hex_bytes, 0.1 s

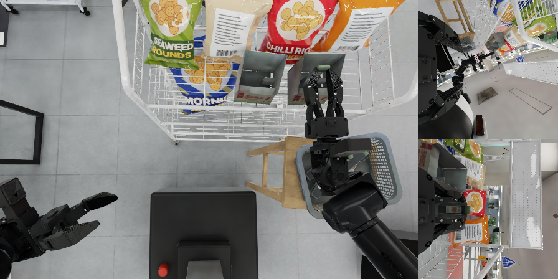R 295 554 230, -2 -2 100, 100 -2 2, 29. L -182 512 -86, 94 -16 31, -3 -92 -39, 94. Camera 697, 3 99 11, 100 -3 0

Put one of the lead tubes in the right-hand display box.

7857F5801800800800D01800800800800800800000
